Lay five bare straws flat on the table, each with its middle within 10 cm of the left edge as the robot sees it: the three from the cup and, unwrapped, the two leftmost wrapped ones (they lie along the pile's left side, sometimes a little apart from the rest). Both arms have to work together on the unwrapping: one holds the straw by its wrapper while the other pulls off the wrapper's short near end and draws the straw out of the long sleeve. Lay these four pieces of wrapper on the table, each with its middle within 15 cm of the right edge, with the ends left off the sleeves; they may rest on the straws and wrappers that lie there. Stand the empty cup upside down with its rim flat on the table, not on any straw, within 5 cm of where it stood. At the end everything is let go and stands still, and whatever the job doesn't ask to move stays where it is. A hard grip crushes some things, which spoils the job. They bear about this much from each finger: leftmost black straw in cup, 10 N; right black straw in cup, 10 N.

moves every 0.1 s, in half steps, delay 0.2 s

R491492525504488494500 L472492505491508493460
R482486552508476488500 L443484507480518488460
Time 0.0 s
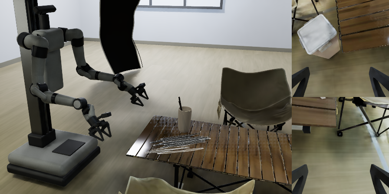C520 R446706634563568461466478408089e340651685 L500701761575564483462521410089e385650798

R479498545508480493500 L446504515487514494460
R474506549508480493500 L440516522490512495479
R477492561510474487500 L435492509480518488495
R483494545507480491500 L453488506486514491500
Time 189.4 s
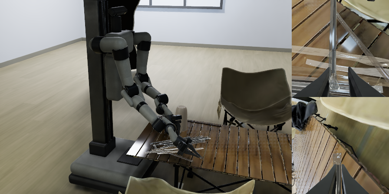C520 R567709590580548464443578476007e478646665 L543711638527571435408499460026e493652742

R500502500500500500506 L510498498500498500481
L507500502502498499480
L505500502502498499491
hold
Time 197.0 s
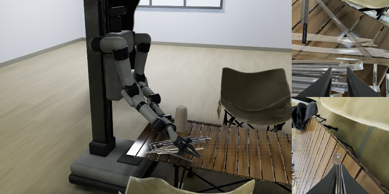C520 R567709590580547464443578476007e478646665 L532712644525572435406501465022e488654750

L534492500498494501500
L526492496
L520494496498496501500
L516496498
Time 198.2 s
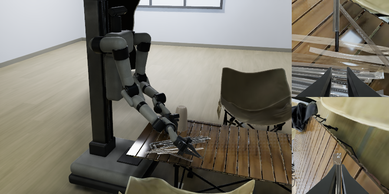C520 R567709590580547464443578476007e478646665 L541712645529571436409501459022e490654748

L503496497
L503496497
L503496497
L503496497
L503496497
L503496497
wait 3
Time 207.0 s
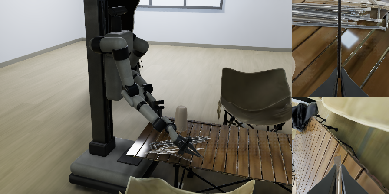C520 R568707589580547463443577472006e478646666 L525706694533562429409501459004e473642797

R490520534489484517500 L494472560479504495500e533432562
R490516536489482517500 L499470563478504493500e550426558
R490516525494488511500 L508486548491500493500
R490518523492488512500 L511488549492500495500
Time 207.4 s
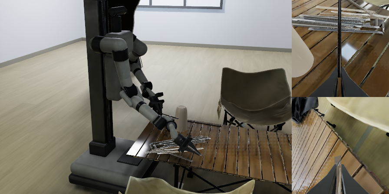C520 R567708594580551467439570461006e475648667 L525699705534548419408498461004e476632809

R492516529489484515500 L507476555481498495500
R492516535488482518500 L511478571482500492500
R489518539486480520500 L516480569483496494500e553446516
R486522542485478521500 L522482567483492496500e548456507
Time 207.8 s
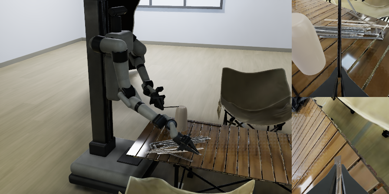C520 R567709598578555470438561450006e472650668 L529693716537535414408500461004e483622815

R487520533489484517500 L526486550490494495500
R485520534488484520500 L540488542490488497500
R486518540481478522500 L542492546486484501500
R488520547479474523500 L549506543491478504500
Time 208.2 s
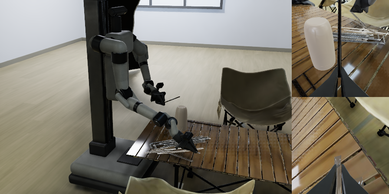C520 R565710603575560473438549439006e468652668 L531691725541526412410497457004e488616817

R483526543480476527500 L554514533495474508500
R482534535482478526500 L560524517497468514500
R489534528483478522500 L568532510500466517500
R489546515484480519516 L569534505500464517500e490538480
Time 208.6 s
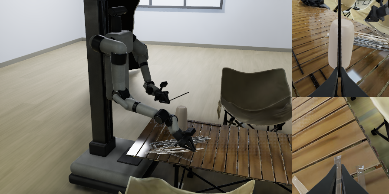C520 R564713611569568475445528421006e464653666 L542693733555524420419490442004e487618816

R490556508486482518516 L571534507500462517500
R499530503491490510510e513494495 L571536505501462519500
R506504504e508498505 L572534504501464519500
R507498508 L569532501501466519500
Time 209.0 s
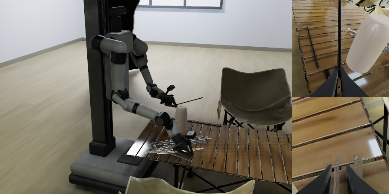C520 R561723612562574475451512414021e463653663 L556701734569533435438481424004e485626811

R503500507 L563534497501466519500e488554459
R494472507500498500529 L549532489499476520500e489548461
R490442506500498500529 L539526485495484519500
R486434508497498499517 L532526483497490519500
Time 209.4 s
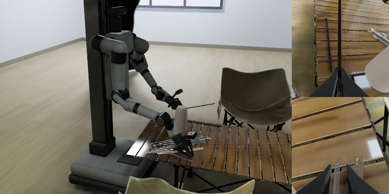C520 R562719613563573475451513414033e462653664 L567708733575544450457475413004e485634805

R463454515494498500500 L527522476495496519500
R439474524490498502500 L523522472494500522500
R426482525489498500500e425522538 L517526467492502523500e510522470
R450496521494498502500e453514533 L512516476492502514500e499522477
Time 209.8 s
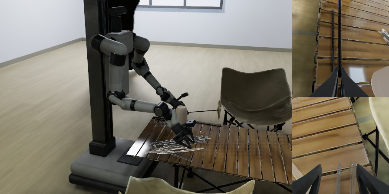C520 R558704612566569470452508413049e455655666 L572713730570553452465468412004e486639800

R453492518494498502500 L512514476492502514500
R445478517489496500500 L507528474495504519500
R440466517486496497500 L514522469492502518500
R456500513494498502500 L509518469494502511511
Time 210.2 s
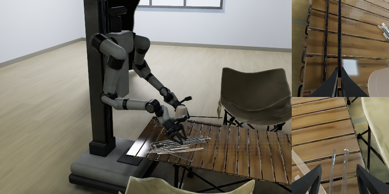C520 R550699614568566466453503412049e445658670 L574718727563559449466461414004e488642796

R480514508 L499524475496502506511
R493510505e503502514 L494516485499500503507
R497504503e505502513 L497506493e492510490
R500506504 L500494500
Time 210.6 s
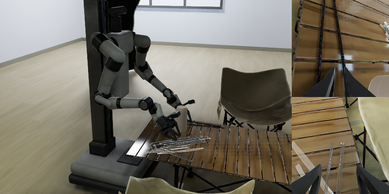C520 R543697616568564464454499411049e437658673 L575722722558561446469456416014e491644791

R500504504 L500488504
R498506505 L492468518502502499537
R497506503 L486452540507502497537
R498506505 L484452547510500498523
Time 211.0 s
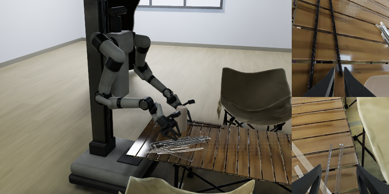C520 R543696616568564464454499411049e438659673 L575718721558560445467455417027e490643793

R497506503 L467468547517502495505e473472547
R498506505 L450478548526506490500e463472547
R497506503 L449492539522506491500
R497506503 L451494539522506491500
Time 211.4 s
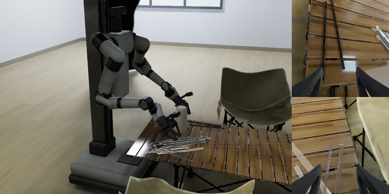C520 R543696616568564464454499411049e438659673 L571708730562561451463467413049e486637802

R499504503e505502513 L456484541525506488500
R498504505e505502513 L463480538523506487500e470478529
R498506505 L477492524515502494500e466498511
R496508506 L473502519512500497500
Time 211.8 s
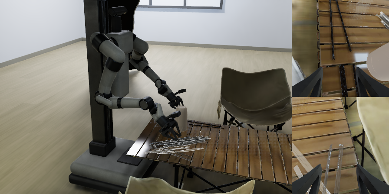C520 R544696615569563464454499411049e438659674 L563704737565563457457483411049e481632809

R494510507 L472496517511502496500
R494510507 L478494520511502496500
R494510507 L479498517509502496500
R496510506 L482498514507500497500
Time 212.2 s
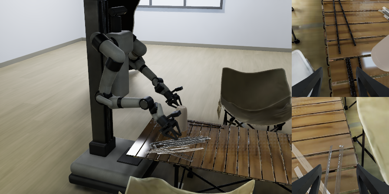C520 R544696616569563464454499411049e439659674 L559703740566564460456490411049e476631811

R496508506 L485498512507500497500e466508496
R496508506 L487496511507500497500
R496508506 L487498510506500498500
R497506503 L488496509506502498500
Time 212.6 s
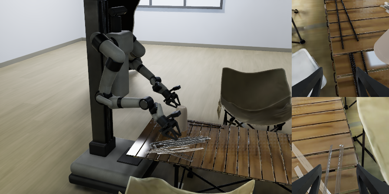C520 R544696616569563464454499411049e438659675 L556702743568564463454497411049e470631811

R497506503 L494498507e471510492
R497506503 L497500503e474512489
R497506503 L496502500
R497506503
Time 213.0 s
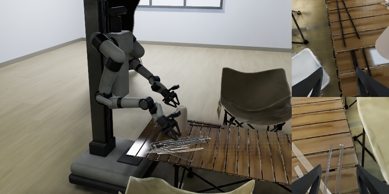C520 R543696616568563464454499411049e438659675 L555702744568564464454500411049e467632811

R497506503
R499504503
hold
hold
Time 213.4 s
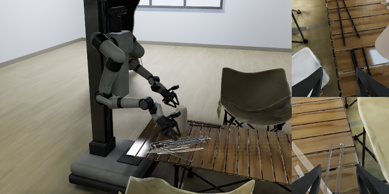C520 R543697616568564465454499411049e438659675 L555702744568564464454500411049e466632810

hold
hold
hold
hold
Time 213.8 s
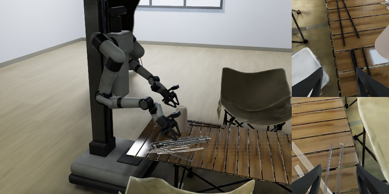C520 R543697616568564465454499411049e438659675 L555702744568564464454500411049e466632810

hold
hold
hold
hold
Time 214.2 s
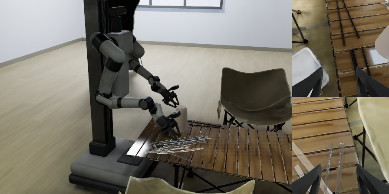C520 R543697616568564464454499411049e438659675 L555702744568564464454500411049e466632810

hold
hold
hold
hold
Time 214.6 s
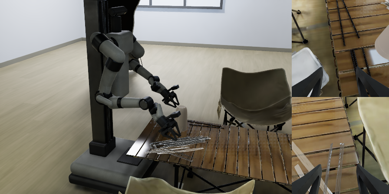C520 R543697616568564464454499411049e438659675 L555702744568564464454500411049e466632810

done
